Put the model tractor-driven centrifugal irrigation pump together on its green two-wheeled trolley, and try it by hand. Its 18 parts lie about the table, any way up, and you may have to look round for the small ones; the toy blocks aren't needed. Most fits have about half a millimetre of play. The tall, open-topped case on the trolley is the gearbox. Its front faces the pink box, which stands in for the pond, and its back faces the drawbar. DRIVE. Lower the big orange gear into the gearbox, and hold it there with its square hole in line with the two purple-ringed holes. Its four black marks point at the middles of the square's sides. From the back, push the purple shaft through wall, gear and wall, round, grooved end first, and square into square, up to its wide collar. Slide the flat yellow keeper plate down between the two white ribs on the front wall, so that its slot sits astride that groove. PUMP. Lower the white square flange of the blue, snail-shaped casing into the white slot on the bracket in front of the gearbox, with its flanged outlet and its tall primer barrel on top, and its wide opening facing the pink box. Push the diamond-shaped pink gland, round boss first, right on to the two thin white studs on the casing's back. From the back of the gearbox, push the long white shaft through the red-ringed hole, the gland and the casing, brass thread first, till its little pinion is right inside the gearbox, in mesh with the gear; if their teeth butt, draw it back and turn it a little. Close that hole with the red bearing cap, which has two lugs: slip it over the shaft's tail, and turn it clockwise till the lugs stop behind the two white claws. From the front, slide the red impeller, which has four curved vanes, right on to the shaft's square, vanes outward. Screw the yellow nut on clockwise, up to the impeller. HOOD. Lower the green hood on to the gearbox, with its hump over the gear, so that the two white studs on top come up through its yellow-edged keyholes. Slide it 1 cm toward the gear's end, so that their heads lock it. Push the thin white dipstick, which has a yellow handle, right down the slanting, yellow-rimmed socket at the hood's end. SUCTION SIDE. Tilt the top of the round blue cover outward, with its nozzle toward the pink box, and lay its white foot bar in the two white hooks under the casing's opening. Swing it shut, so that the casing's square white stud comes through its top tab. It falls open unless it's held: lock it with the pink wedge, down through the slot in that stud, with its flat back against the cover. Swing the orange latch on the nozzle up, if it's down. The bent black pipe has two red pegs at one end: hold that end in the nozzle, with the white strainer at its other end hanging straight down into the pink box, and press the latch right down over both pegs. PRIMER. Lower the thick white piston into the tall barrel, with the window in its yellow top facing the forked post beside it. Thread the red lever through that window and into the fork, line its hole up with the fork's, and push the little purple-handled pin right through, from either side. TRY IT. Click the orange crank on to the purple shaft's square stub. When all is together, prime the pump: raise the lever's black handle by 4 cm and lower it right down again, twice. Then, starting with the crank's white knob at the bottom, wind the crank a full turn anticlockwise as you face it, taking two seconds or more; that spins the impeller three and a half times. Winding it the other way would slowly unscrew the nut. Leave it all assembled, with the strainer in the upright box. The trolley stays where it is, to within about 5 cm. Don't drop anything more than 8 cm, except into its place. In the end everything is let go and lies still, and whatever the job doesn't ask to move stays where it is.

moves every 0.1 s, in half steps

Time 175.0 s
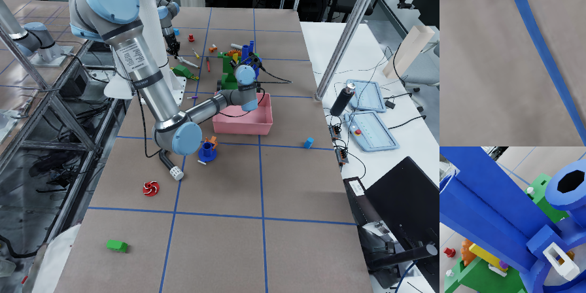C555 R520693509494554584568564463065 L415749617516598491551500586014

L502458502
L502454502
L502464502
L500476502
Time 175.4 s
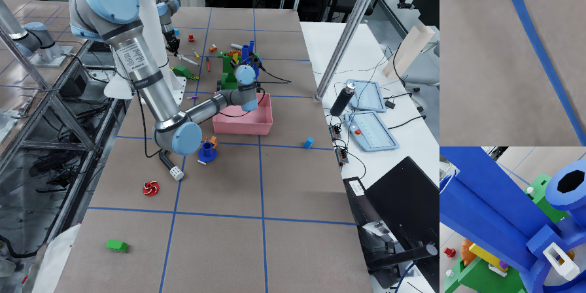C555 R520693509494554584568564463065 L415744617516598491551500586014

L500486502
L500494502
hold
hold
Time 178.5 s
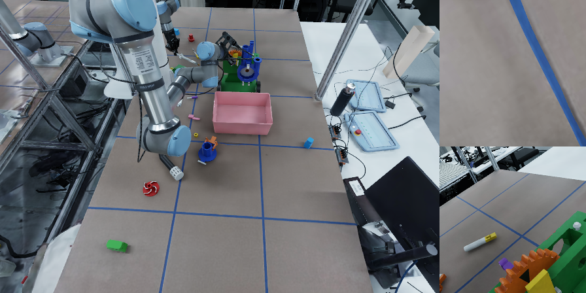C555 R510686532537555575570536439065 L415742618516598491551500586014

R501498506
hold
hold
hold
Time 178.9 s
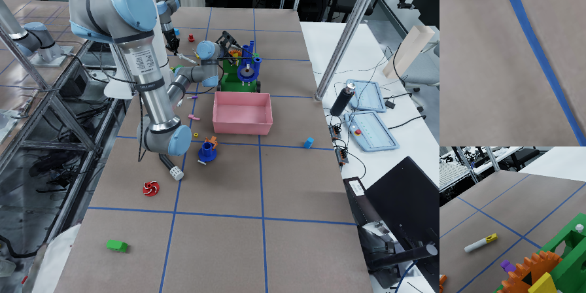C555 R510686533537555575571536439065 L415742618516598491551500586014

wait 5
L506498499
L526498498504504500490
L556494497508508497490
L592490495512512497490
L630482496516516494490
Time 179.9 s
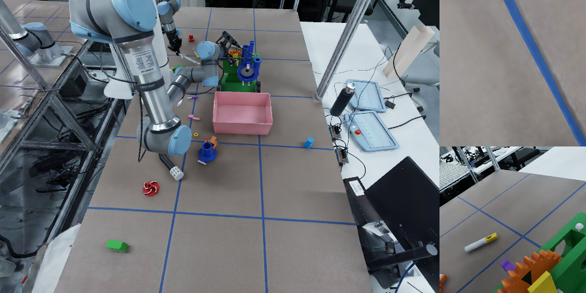C555 R510686533537555575571536439065 L421742617517598493553497585014

L664470496518518494490
L693456500520520494490
L714438506520522494490
L728420514518524496490
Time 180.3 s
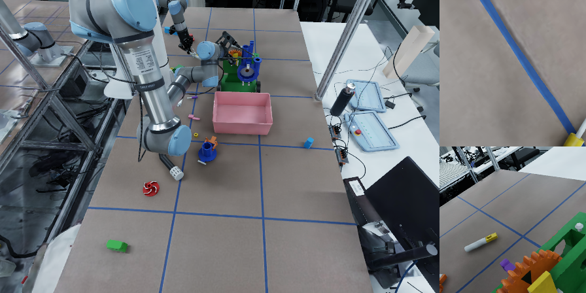C555 R510686533537555575571536439065 L443737617519598500560489579014

L733402522516526496490
L732384530512528499490
L675404525508522499490
L665394528506522499490
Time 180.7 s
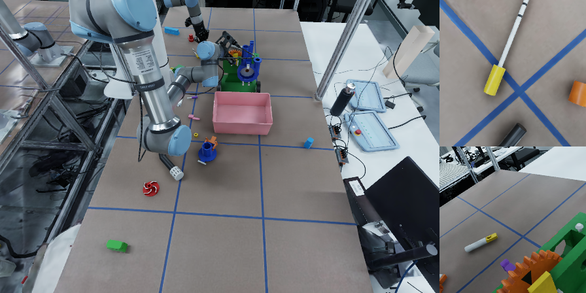C555 R510686533537555575571536439065 L469726620520598504568484572014

L656386533504520500490
L654374537502522498490
L647370540502522498490
L628376538500520496490
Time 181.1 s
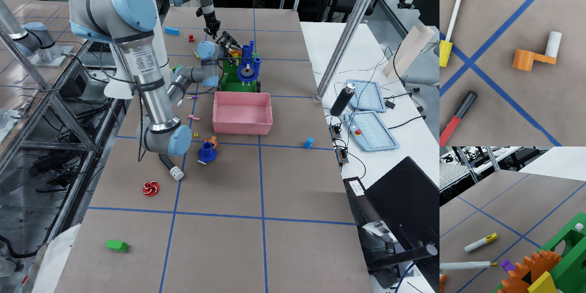C555 R510686533537555575571536439065 L488712624521598503574482565014

L604392534498518496490
L575416525498514498490
L548444517498508498490
L527466509
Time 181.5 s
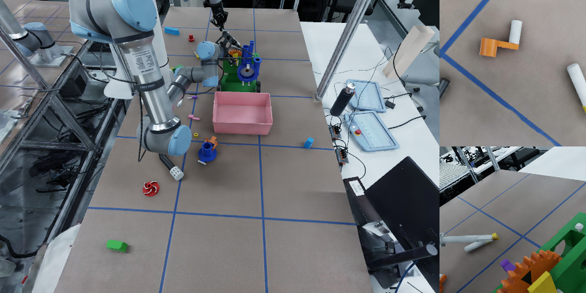C555 R510686532537555575571536439065 L498701628522598501577482561014

L513482505
L506492501
L502496500
hold
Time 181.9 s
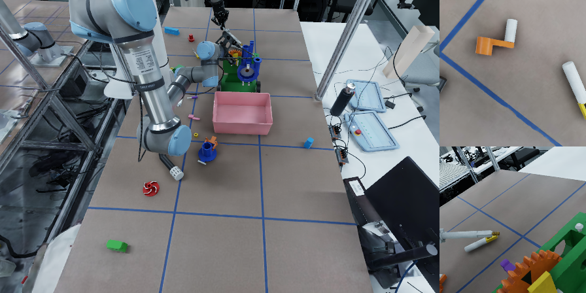C555 R510686532537555575571536439065 L499700628522598501578482560014

hold
L504502498500504502490
L515512489500510504490
L532526477499522508490
L555540463497534512490
L579548448494546517490
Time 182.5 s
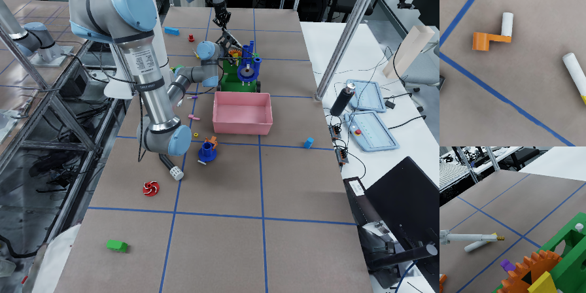C555 R510686533537555575571536439065 L503702625519598499583485554014

L602546434490558517490
L623538422484566518490
L639524416481572516490
L646506414477574514490
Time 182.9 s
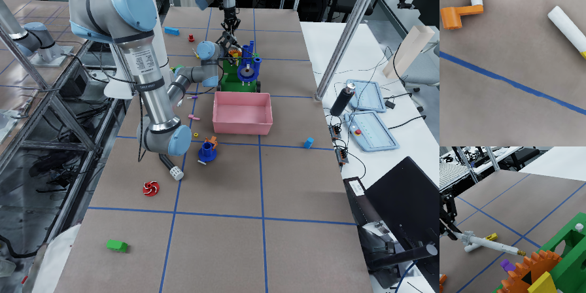C555 R510686533537555575571536439065 L516707617510599489595494531014

L647488418477572510490
L639474424476566506490
L621468438478556504490
L592470453482542502490
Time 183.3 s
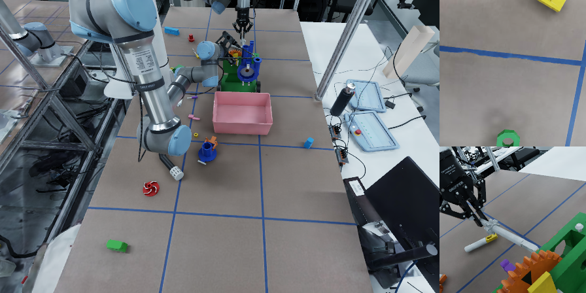C555 R510686533537555575571536439065 L533705607502598478600499504014

L559478470488528501490
L534488483494516501490
L517494492498508500490
L510498497
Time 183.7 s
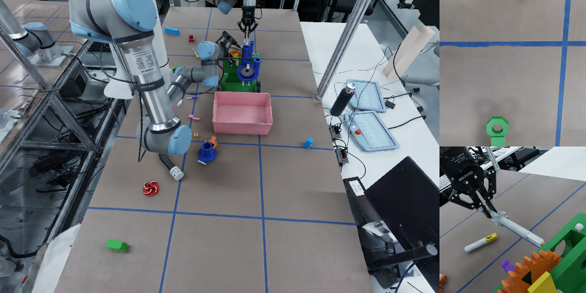C555 R510686533537555575571536439065 L538702604500597474600499495014

L504502500
hold
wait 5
L499500468498500502490
L495500410496498504490
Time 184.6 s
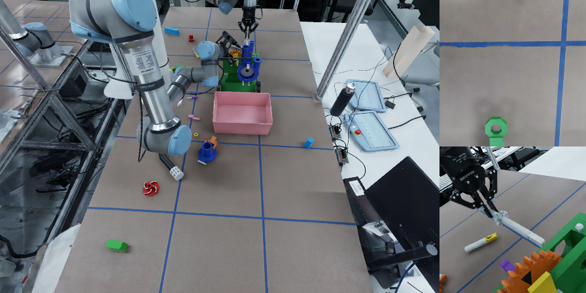C555 R510686533537555575571536439065 L539703604499597475600499495014

L492500378495498507490
L494500392497498506490
L495500422
L496500454
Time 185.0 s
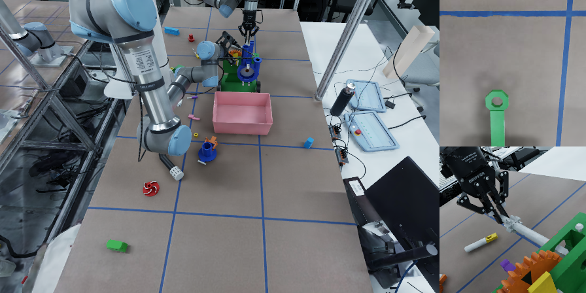C555 R510686533537555575571536439065 L538703591497596473600502496014

L498500476
L499500488
L500500496
hold
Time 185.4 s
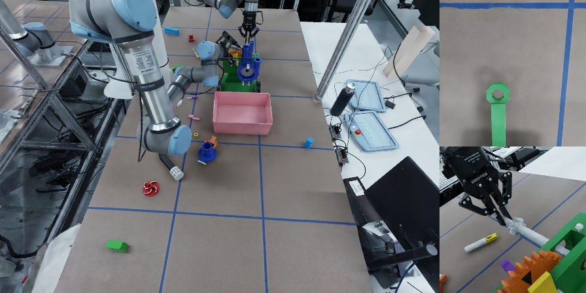C555 R510686533537555575571536439065 L538703589497596473600502496014

hold
hold
hold
hold
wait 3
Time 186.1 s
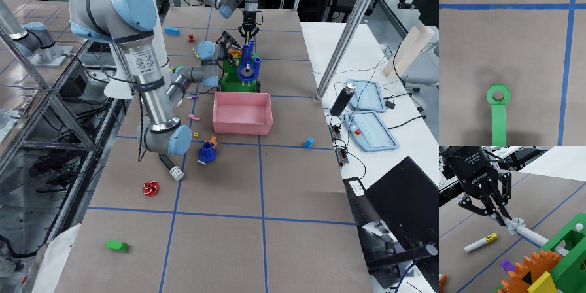C555 R510686533537555575571536439065 L538703589496596473600503496014

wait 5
L499500488
L498500476
L497500466
L496502458
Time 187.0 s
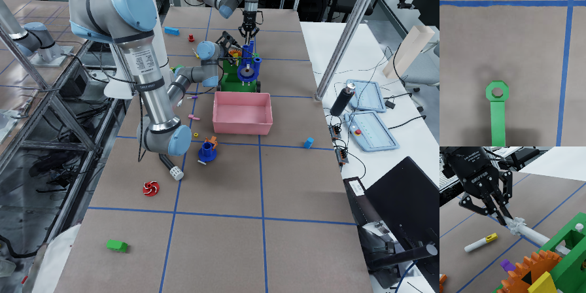C555 R510686533537555575571536439065 L538702587497596473600502496014

L496504454
L498504454
L497504452
L497504452
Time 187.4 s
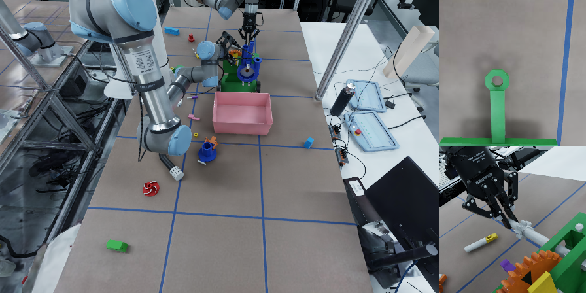C555 R510686533537555575571536439065 L538702582497596473600502496014

L497504452
L496504454
L497502464
L497502466
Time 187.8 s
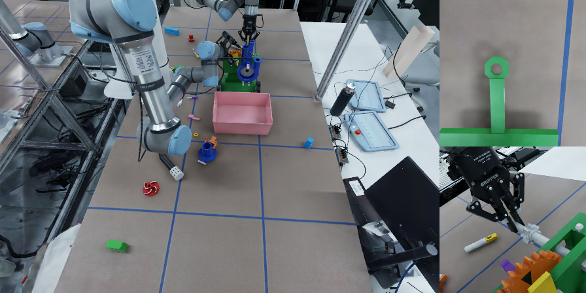C555 R510686533537555575571536439065 L538702577497596473600502496014

L497502468
L497504470
L497504470
L497504472
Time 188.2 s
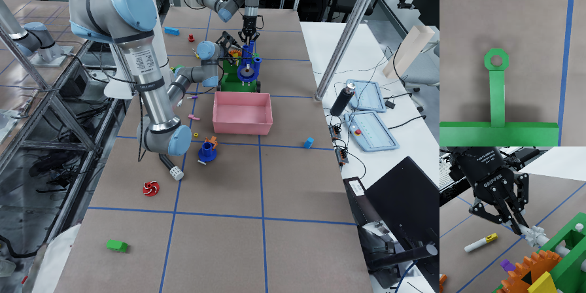C555 R510686533537555575571536439065 L537702574497596473600502496014

L497504472
L498504474
L498504476
L498502478
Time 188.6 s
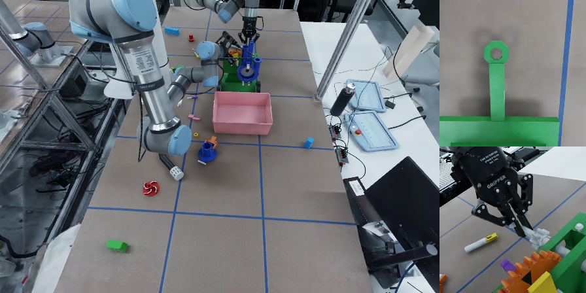C555 R510686533537555575571536439065 L537702571497596473600502496014

L498502480
L498502482
L498504484
L498504484
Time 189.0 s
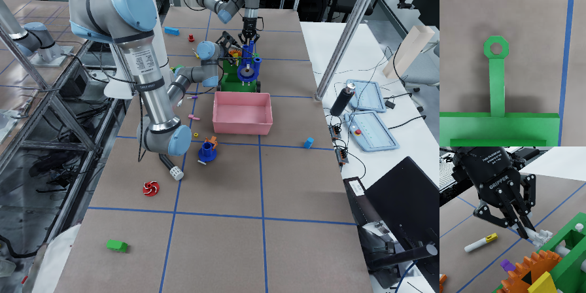C555 R510686533537555575571536439065 L537702569497596473600502496014

L499504486
L499504488
L499502490
L499502490
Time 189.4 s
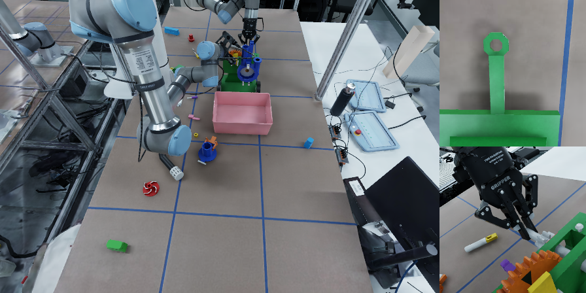C555 R510686533537555575571536439065 L537702568497596473600502496014

L499502490
L499502490
L499504488
L499504488
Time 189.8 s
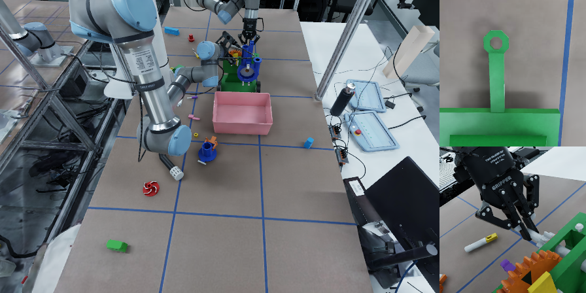C555 R510686533537555575571536439065 L537702567497596473600502496014

L499504488
L497502490
L497502490
L497502490
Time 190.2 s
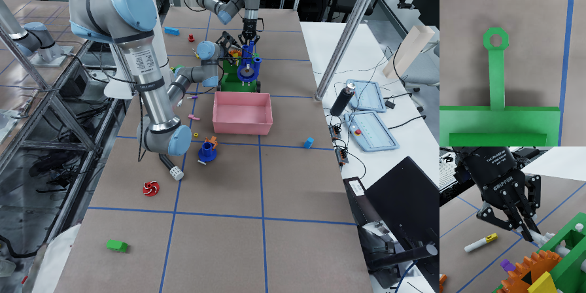C555 R510686533537555575571536439065 L537702566497596473600502496014

L497502492
L499502492
L499504494
L500504496
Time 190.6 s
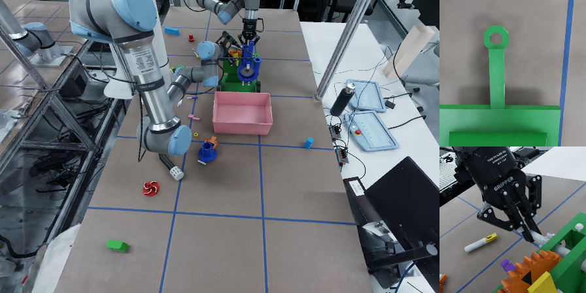C555 R510686533537555575571536439065 L537702565497596473600502496014

L500504496
L498502498
L498502498
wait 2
L499502494
L499502488
L499500486
L500500484
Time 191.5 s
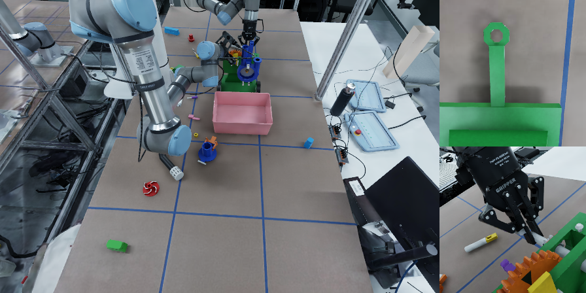C555 R510686533537555575571536439065 L537703564497596473600502496014

L500500484
L500500484
L501500486
L499500486
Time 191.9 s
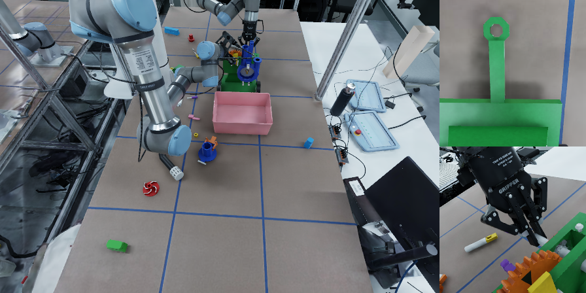C555 R510686533537555575571536439065 L537703562497596473600502496014

L499498488
L499498488
L499498490
L501498490
